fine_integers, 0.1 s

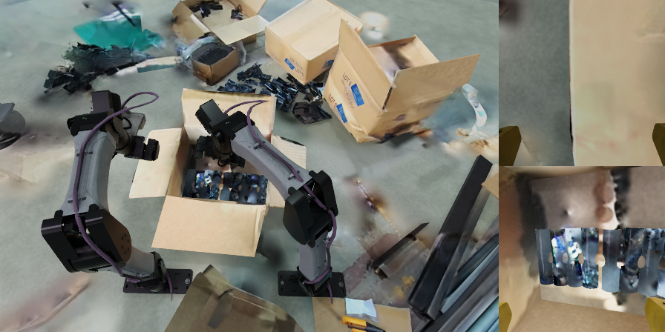R 336 59 188, 27 23 -94, -4 -97 -25, 94. L 340 310 214, 37 9 -93, -6 -99 -12, 93. Camera -90 -34 869, 51 0 -86, 2 -100 1
33616,5929,18767,-28727,1095,-3844,9370,33959,30990,21398,-29801,1181,-5628,9337

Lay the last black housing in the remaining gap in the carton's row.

32990,5449,21105,-28518,1096,-4074,9397,33958,30989,21403,-29798,1209,-5628,9438
